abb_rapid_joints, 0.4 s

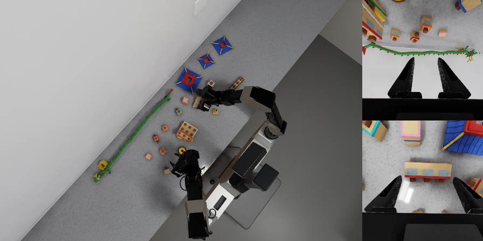R joints 19 117 -68 3 -5 -1, 429 -189 54, 47 16 -87, 32 -95 0, 99. L joints -45 96 -58 17 36 135, 319 178 156, 64 11 -77, -18 98 -1, 45. Camera 294 142 1303, 11 -12 -99, -75 -67 0
T_ROB_R: MoveAbsJ [18.7,117.2,-68.3,3.0,-4.7,-0.5], vmax, fine, tool0;
T_ROB_R: g_MoveTo 99.3;
T_ROB_L: MoveAbsJ [-44.8,95.7,-58.0,16.5,36.0,134.6], vmax, fine, tool0;
T_ROB_L: g_MoveTo 44.7;

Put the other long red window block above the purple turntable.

T_ROB_R: MoveAbsJ [18.6,117.9,-68.3,2.1,-4.7,-0.5], vmax, fine, tool0;
T_ROB_R: g_MoveTo 99.8;
T_ROB_L: MoveAbsJ [-44.7,95.7,-58.0,16.5,35.9,134.7], vmax, fine, tool0;
T_ROB_L: g_MoveTo 45.5;
